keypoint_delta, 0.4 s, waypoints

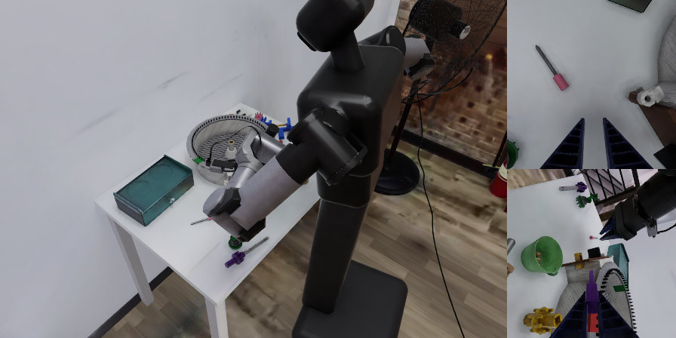R 156 902 1052, -68 32 -66, -45 -89 3, 12. L -76 969 867, -44 89 12, 23 -2 97, 23. Camera 1044, 0 70 72, 100 -1 0

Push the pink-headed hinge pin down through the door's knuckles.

R500500500494489501505510500 L466517504482502450526501441
